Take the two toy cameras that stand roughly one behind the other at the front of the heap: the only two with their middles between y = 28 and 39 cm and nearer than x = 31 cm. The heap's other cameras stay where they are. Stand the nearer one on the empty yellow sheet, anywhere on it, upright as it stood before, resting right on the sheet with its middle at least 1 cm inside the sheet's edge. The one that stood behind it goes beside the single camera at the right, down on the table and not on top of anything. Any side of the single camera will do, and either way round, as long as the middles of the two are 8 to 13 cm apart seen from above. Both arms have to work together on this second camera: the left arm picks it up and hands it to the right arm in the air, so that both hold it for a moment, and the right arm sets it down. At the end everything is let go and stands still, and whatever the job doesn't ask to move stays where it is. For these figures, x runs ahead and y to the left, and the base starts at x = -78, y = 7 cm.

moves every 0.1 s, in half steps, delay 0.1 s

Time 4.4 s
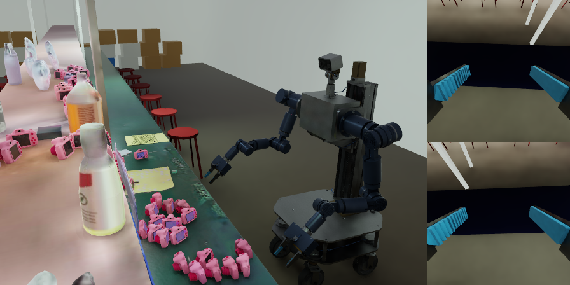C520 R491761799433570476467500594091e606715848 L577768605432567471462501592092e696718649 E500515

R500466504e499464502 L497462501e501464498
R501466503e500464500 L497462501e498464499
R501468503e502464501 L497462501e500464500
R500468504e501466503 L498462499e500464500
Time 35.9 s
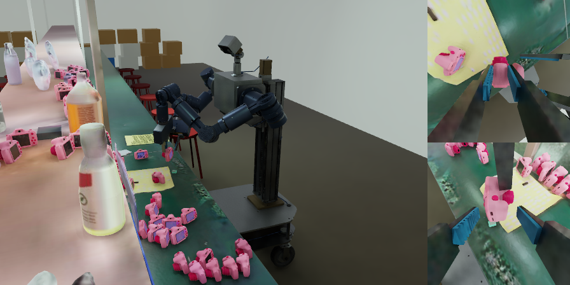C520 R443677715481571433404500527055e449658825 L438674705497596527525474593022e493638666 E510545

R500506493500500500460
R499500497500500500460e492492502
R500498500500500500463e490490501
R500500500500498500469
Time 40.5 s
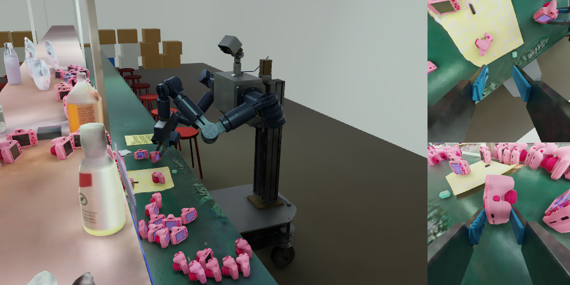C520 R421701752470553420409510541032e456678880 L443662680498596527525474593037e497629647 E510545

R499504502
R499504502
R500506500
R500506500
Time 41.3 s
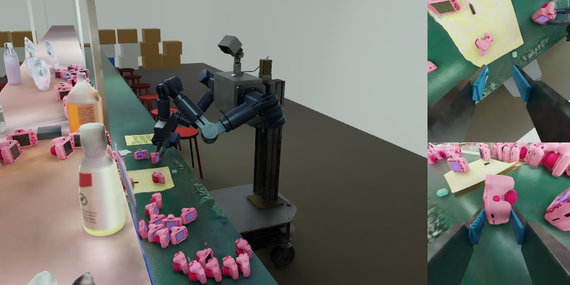C520 R420702752470553420409510541032e455678881 L443662680498596527525474593037e497629647 E510545

R500504500
R500504500
R500506500
R502506501
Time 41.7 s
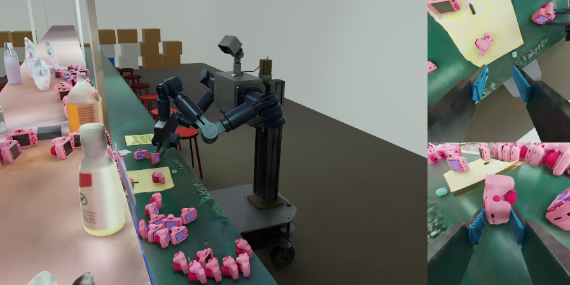C520 R420703752470552420409510541032e456678881 L443662680498596527525474593037e497629647 E510545

R502504501
R500500500
hold
hold
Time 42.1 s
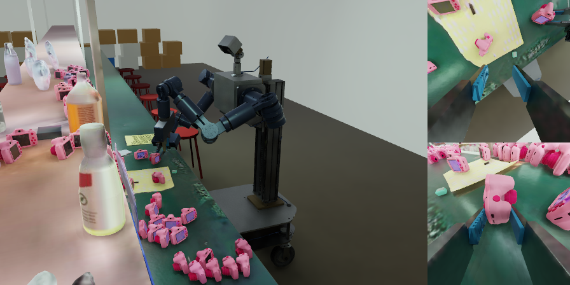C520 R420703752470552420409509541032e456678881 L443662680498596527525474593037e497629647 E510545

hold
R500502500500500500523
R500500500500500500523
R500500500500500500516
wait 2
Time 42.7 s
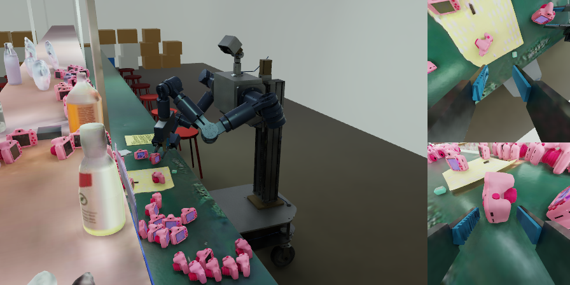C520 R420704752470552420409509541054e456678881 L443662680498596527525474593037e497629647 E510545

hold
R504486509
R506474517
R510462527
R513450533
R511446537
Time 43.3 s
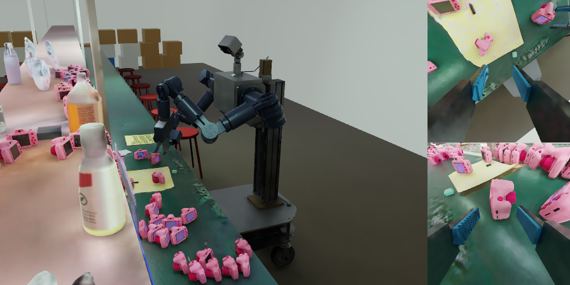C520 R423698756470553420409509540054e455677884 L443662680498596527525474593037e497629647 E510545

R511446537
R510458529
R507470523
R503484511
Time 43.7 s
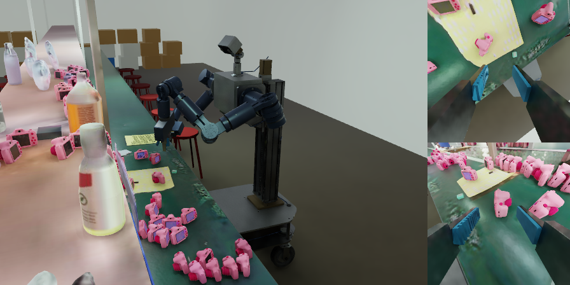C520 R425688763470553420409509540054e453674888 L443662680498596527525474593037e497629647 E510545

R499496502
hold
hold
hold
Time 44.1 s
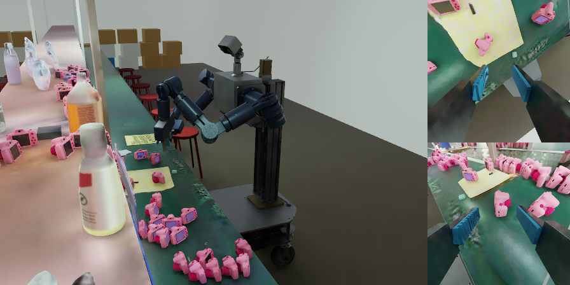C520 R426686764470553420409509540054e453673889 L443662680498596527525474593037e497629647 E510545

hold
hold
hold
hold
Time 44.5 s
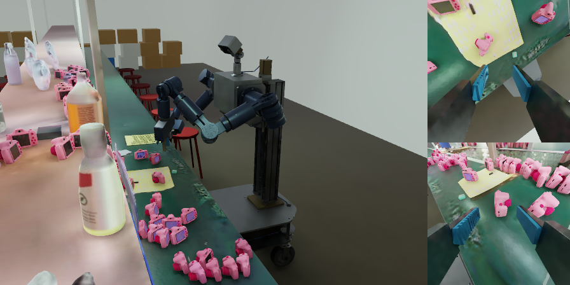C520 R426686764470553420409509540054e453673889 L443662680498596527525474593037e497629647 E510545

hold
hold
hold
hold
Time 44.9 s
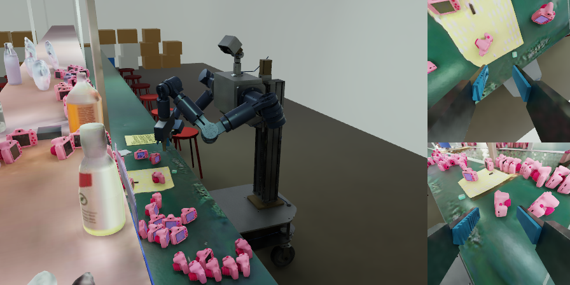C520 R426686764470553420409509540054e453673889 L443662680498596527525474593037e497629647 E510545

hold
hold
hold
hold
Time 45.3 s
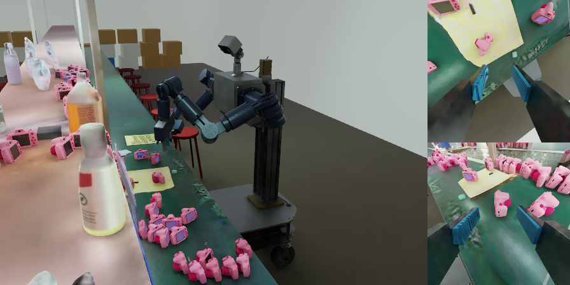C520 R426686764470553420409509540054e453673889 L443662680498596527525474593037e497629647 E510545

done
